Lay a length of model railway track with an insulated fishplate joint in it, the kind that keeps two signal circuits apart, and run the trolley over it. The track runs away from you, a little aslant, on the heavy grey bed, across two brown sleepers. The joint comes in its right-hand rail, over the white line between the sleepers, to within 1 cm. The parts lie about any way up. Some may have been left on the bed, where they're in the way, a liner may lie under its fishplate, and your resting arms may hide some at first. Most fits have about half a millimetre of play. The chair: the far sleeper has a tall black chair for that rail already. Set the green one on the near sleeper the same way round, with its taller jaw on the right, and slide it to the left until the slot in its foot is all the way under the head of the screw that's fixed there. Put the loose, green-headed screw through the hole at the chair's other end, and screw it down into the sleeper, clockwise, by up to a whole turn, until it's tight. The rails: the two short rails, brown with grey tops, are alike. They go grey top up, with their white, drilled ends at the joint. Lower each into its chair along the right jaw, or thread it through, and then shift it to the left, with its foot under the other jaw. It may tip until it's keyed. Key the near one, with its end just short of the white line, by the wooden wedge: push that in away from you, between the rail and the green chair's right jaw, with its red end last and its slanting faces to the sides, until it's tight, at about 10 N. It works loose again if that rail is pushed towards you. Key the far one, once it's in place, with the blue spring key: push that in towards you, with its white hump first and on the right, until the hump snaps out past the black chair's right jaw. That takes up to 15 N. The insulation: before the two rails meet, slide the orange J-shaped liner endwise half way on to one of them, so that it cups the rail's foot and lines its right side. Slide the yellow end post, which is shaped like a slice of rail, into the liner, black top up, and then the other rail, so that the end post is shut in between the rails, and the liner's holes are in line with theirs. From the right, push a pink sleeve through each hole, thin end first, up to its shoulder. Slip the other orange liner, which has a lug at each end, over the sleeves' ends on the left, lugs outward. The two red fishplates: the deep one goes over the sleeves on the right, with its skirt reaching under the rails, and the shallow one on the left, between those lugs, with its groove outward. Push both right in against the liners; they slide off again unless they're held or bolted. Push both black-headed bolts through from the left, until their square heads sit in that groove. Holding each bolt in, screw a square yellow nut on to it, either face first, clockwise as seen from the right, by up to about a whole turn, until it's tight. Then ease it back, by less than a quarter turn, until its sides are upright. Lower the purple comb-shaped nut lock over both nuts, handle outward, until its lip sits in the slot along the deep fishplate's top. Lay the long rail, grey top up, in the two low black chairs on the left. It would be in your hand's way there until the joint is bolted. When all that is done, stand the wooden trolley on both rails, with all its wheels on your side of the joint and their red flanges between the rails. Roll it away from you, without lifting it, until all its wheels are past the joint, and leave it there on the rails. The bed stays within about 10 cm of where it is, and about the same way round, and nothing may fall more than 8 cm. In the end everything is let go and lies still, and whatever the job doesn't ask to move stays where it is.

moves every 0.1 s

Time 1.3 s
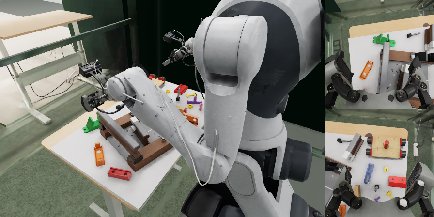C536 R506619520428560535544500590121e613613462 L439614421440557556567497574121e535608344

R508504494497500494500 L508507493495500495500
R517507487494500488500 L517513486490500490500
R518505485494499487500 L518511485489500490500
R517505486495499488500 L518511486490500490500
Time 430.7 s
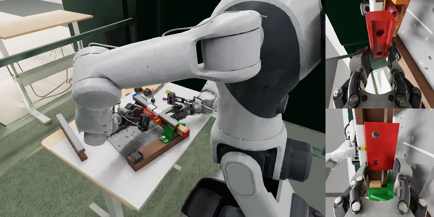C536 R500653440410502458500600505053e597595504 L476644439552528581486596475032e466557353

R498499499 L500516501505501497490
R498499499 L500513501504501497490
R498499499 L500510501503501498490e510525497
R498499499 L500509501503500499490e510523495
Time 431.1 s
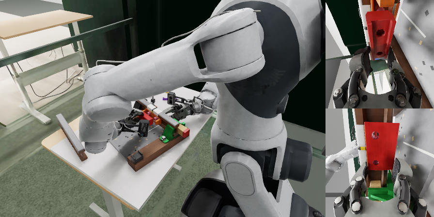C536 R500653440410502458500600505053e597595504 L476649439555523581489597480032e469567354

R498499499 L498506501504499498490
R498499499 L500507501503500498490
R498499499 L500507502502501499490
R498499499 L500505501502501499490
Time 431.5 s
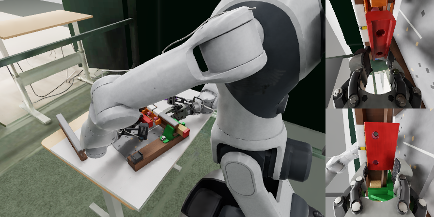C536 R500653440410502458500600505053e597595504 L476652439556518581491598484032e472573355

R498499499 L499502502e506511498
R498499499 L500501501e504506496
R498499499 L499499501
R498499499
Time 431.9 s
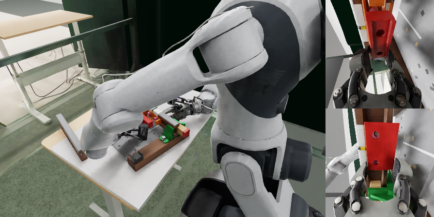C536 R500653440410502458500600505053e597595504 L476652439556517581492598485032e474576355

R498499499
R498499499
R498499499
R498499499
R498499499
R498499499
R498499499
R498499499
R498499499
R498499499 L502500502500499501490
R498499499 L504500505
R498499499 L506499505500499501490
R498499499 L504499504
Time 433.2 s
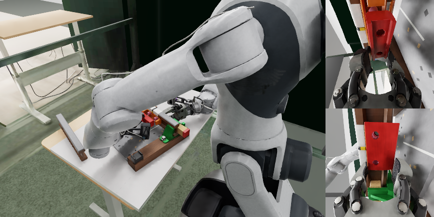C536 R500653440410502458500600505053e597595504 L477652441553518583491598485032e473575354

R498499499 L502499501e503504494
R498499499 Le503505495
R498499499 L498498501
R498499499
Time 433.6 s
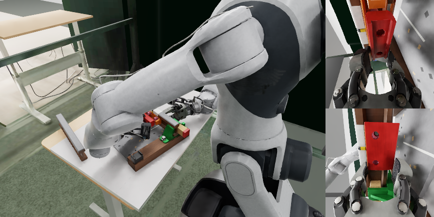C536 R500653440410502458500600505053e597595504 L477652441553518583490598485032e474575353

R498499499
R498499499
R498499499
R498499499
R498499499
R498499499
R498499499
R498499499
R498499499
R498499499 L502500502
R498499499 L505500504
R498499499 L505500504500501499490
R498499499 L505500502
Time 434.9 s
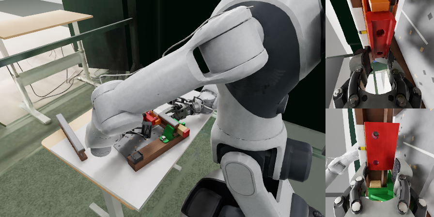C536 R500653440410502458500600505053e597595504 L479652442554518582491598485032e474575353

R498499499 L503501502e504506495
R498499499 L503501501e504506494
R498499499
R498499499
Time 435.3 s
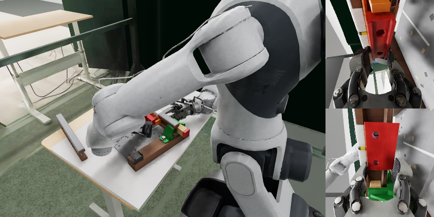C536 R500653440410502458500600505053e597595504 L479652443554518582491598485032e475577352

R498499499
R498499499
R498499499
R498499499
R498499499
R498499499
R498499499
R498499499
R498499499
R498499499
R498499499
R498499499 L501500500
R498499499 L502500501
R498499499 L502500502
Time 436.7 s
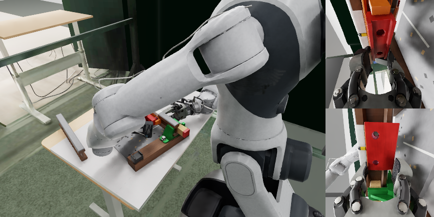C536 R500653440410502458500600505053e597595504 L480652443554518582491598485032e475577352

R498499499 L502500502e504506497
R498499499 L503500502e505507496
R498499499 L502499503
R498499499 L502499503
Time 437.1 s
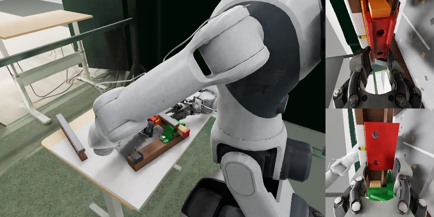C536 R500653440410502458500600505053e597595504 L481652444554518582491598485032e476578350

R498499499 L501500502
R498499499
R498499499
R498499499
R498499499
R498499499
R498499499
R498499499
R498499499
R498499499
R498499499
R498499499
R498499499
R498499499 L502499502
R498499499 L504499504
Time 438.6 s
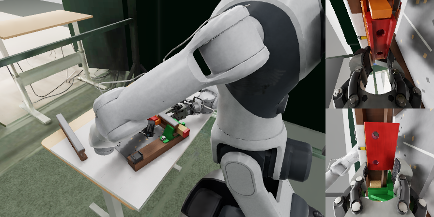C536 R500653440410502458500600505053e597595504 L481652444554518582491598485032e476578350

R498499499 L504499503
R498499499 L504500503
R498499499 L505500504e504505499
R498499499 L504500503e504506498
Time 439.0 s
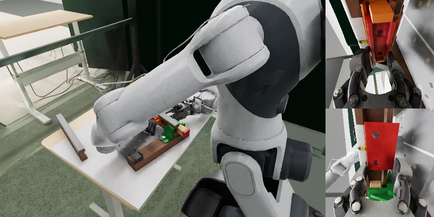C536 R500653440410502458500600505053e597595504 L483652446554518582490598485032e476579350

R498499499
R498499499
R498499499
R498499499
R498499499
R498499499
R498499499
R498499499
R498499499
R498499499
R498499499
R498499499
R498499499
R498499499 L501500501500500499514
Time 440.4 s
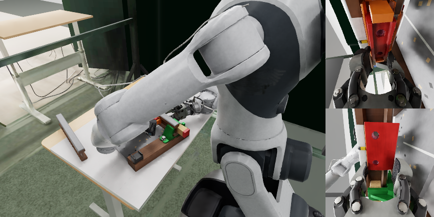C536 R500653440410502458500600505053e597595504 L483652446554518582491598485032e477580350

R498499499 L501500501500500499510
R498499499 L501499501500500500508
R498499499
R498499499
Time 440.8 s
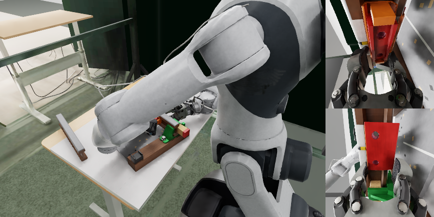C536 R500653440410502458500600505053e597595504 L484652446554517582492598485040e477580350

R498499499
R498499499
R498499499
R498499499
R498499499
R498499499
R498499499
R498499499
R498499499
R498499499
R498499499
R498499499
R498499499
R498499499
R498499499
R498499499
R498499499 L496499494
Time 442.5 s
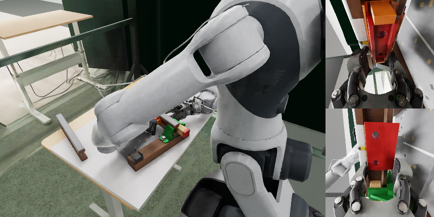C536 R500653440410502458500600505053e597595504 L483652446554518582491598485040e477579349

R498499499 L492498488
R498499499 L486495484500499498500
R498499499 L482491483499497497500
R498499499 L483491493496492493500
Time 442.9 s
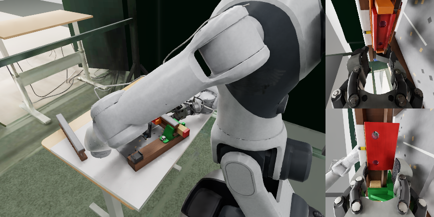C536 R500653440410502457500600505053e597595504 L478650440552518584496598482040e476577345

R498499499 L487490505494489489500
R498499499 L491488512494488488500
R498499499 L490488511494488489500
R498499499 L490488511494488489500
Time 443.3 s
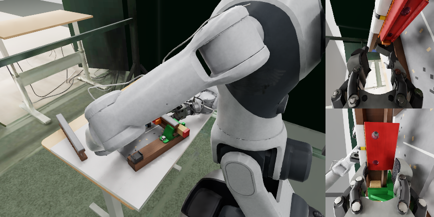C536 R500653440410502457500600505053e597595504 L473646443539519590517595473040e475574340

R498499499 L490488512494488488500
R498499499 L490487512494488488500
R498499499 L490487512494488488500
R498499499 L490488511495488488500
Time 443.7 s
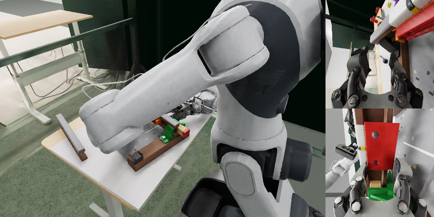C536 R500653440410502457500600505053e597595504 L468643448526523594539586468040e474571336

R498499499 L490490511495488488500
R498499499 L491492511494487488500
R498499499 L491493512494488489500
R498499499 L492494511494488489500
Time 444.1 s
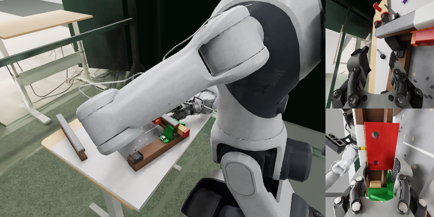C536 R500653440410502458500600505053e597595504 L464641452512530595559575469040e474570334

R498499499 L490495511494488488500
R498499499 L491498512494488488500
R498499499 L490500513494488488500
R498499499 L492503514494489488500
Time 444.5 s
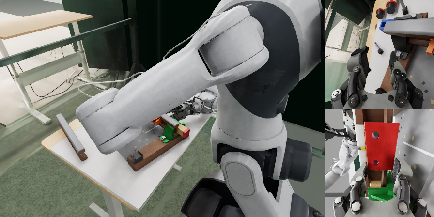C536 R500653440410502457500600505053e597595504 L459642456501539592577559475040e473570335

R498499499 L490505514494488488500
R498499499 L490508514494488488500
R498499499 L490511513494488488500
R498499499 L490515512493488488500
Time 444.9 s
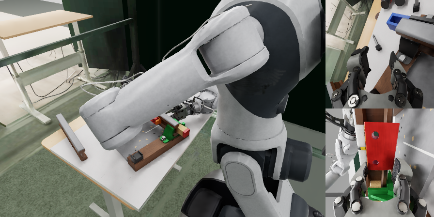C536 R500653440410502457500600505053e597595504 L455646461492549587589542485040e473572340

R498499499 L491517512493488488500
R498499499 L491517512494487488500
R498499499 L491518512494488488500
R498499499 L491518512494488488500
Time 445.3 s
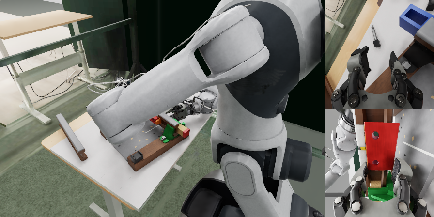C536 R500653440410502457500600505053e597595504 L450654465486560579597525499040e474576348

R498499499 L490518512493487488500
R498499499 L495510508496493493500
R498499499 L496507507498494494500
R498499499 L493511507496492492500
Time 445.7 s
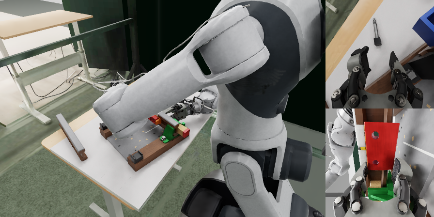C536 R500653440410502457500600505053e597595504 L447659468484567572599513510040e476578355

R498499499 L495511508496492493500
R498499499 L497505506498496496500
R498499499 L497503505499497497500
R498499499 L496505504498496496500
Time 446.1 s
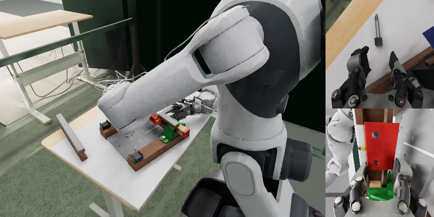C536 R500653440410502457500600505053e597595504 L446663470484571568598507516040e477580360

R498499499 L497505505498495496500
R498499499 L496504505499496496500
R498499499 L497504505499496496500
R498499499 L496504504498496496500
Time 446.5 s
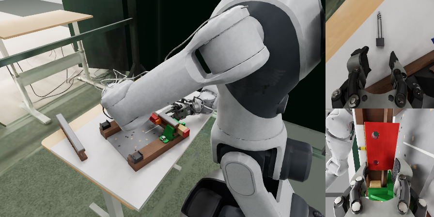C536 R500653440410502457500600505053e597595504 L445665471484574565598502522040e478580363

R498499499 L498502504499497497500
R498499499 L499500503
R498499499
R498499499
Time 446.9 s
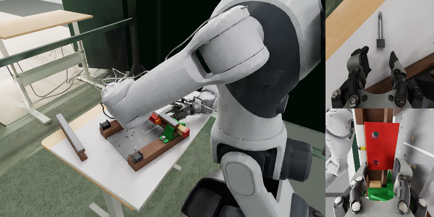C536 R500653440410502457500600505053e597595504 L444665472484575565597500524040e479581366

R498499499
R498499499
R498499499
R498499499
R498499499
R498499499
R498499499
R498499499
R498499499
R498499499
R498499499 L499506505
R498499499 L499510509
R498499499 L501509509
R498499499 L500508507
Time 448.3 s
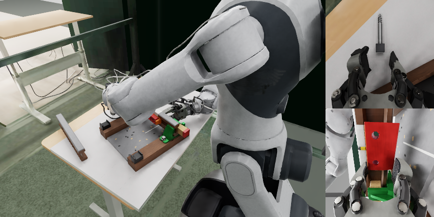C536 R500653440410502457500600505053e597595504 L444668475484575565597500524040e480582370

R498499499 L499508506
R498499499 L499506505
R498499499 L500503503
R498499499 L499502503
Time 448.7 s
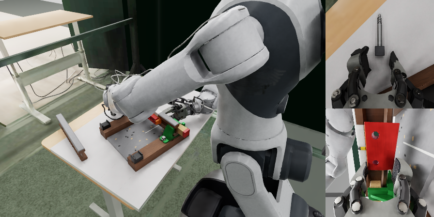C536 R500653440410502457500600505053e597595504 L444671476484575565597500524040e482582374

R498499499 L499504504
R498499499 L499505505
R498499499 L499503504
R498499499 L499502502
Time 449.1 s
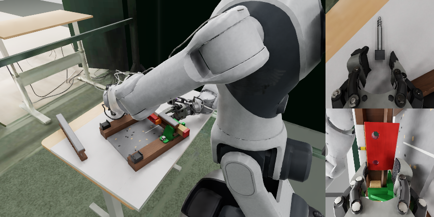C536 R500653440410502457500600505053e597595504 L443672478484574565597500524040e484583377

R498499499
R498499499 L501502498499501500460
R498499499 L501502498499501500460
R498499499 L501502498499501500474
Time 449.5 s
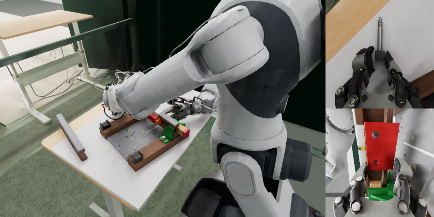C536 R500653440410502457500600505053e597595504 L443672479484574565597500524021e484582378

R498499499 L501501498499501500480
R498499499 L501501498499500500480
R498499499 L501502499499500500480
R498499499 L501502499
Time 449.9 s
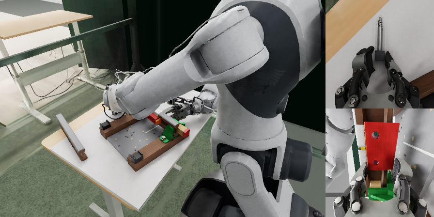C536 R500653440410502457500600505053e597595504 L443672479484575565597500524021e484582378

R498499499 L500501499
R498499499 L500501498
R498499499 L501501498
R498499499 L501501498
R498499499 L500502499
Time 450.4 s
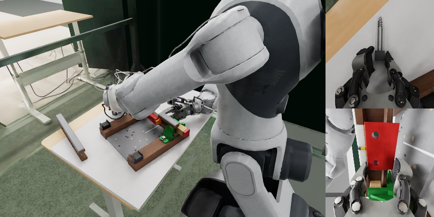C536 R500653440410502457500600505053e597595504 L443672478484575564597500524021e484582378

R498499499
R498499499
R498499499 L501501498
R498499499 L501501498
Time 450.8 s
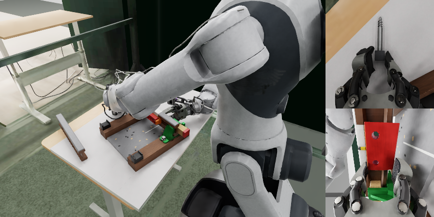C536 R500653440410502457500600505053e597595504 L443672479484575564597500524021e484582378

R498499499 L501501498
R498499499 L500501499
R498499499
R498499499
R498499499
R498499499
R498499499 L500488498
R498499499 L500475498
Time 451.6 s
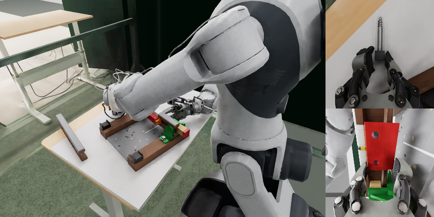C536 R500653440410502457500600505053e597595504 L444670477484576563597500524021e482581375

R498499499 L502457497502506500490
R498499499 L505447494503511500490
R498499499 L502444490503512501490
R498499499 L504444490502513501490
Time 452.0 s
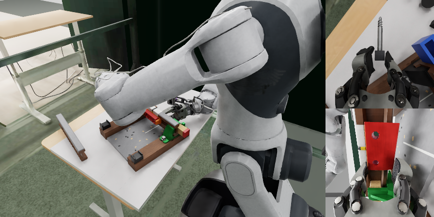C536 R500653440410502457500600505053e597595504 L446651473494575566600499509021e474574362

R498499499 L506445486502513500490
R498499499 L507446483503513500490
R498499499 L509458476502515501490e488473470
R498499499 L511467472502516501490e491475471
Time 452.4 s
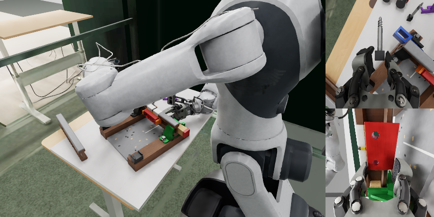C536 R500653440410502457500600505053e597595504 L451633464509574567599499488021e469565350

R498499499 L512481468501515500490
R498499499 L513489469502514500490
R498499499 L510494476501511500490
R498499499 L510498476501511500490
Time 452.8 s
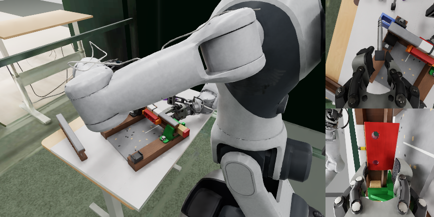C536 R500653440410502457500600505053e597595504 L456630452523573565595499468021e468560341

R498499499 L514500472502513500490
R498499499 L511502474501510500490
R498499499 L511509475500511500490
R498499499 L514513474501515499490e500495495
